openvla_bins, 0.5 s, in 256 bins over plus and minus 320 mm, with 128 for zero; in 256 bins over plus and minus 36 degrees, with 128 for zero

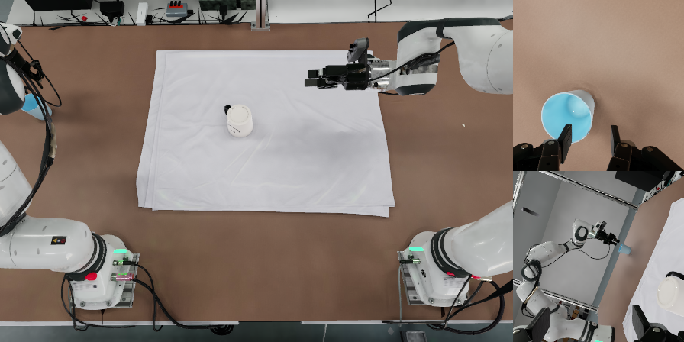R 143 -269 894, -100 3 6, 6 -2 100, 89. L -797 -297 1089, -9 42 91, 85 -45 29, 46. Camera 1035, -1 -36 -93

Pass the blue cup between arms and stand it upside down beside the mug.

128 128 128 128 128 128 254 128 128 129 128 128 128 131
